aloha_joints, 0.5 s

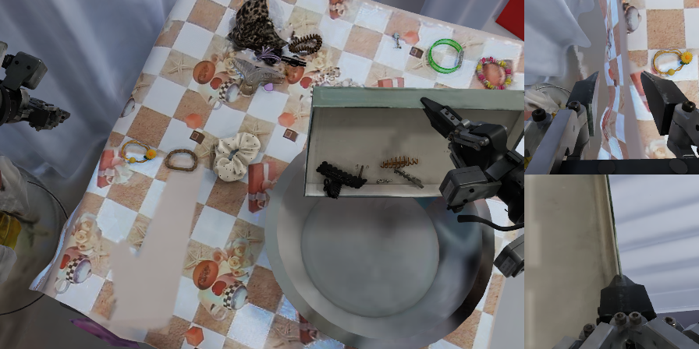R joints 33 -3 -93 125 -9 1 11, 486 -191 353, 78 58 -23, 28 1 96, 3. L joints -44 -27 101 -90 -93 35 2, 547 365 161, 38 -16 -91, -39 -92 0, 36. Camera 133 11 1053, 33 1 -94, 3 -100 0
[-0.761, -0.470, 1.762, -1.572, -1.631, 0.604, 0.036, 0.40, 0.583, -0.052, -1.626, 2.181, -0.159, 0.018, 0.197, 0.03]

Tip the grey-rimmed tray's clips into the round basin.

[-0.761, -0.470, 1.762, -1.572, -1.631, 0.604, 0.036, 0.41, 0.164, -0.066, -1.781, 2.205, -0.625, -0.296, 0.961, 0.00]
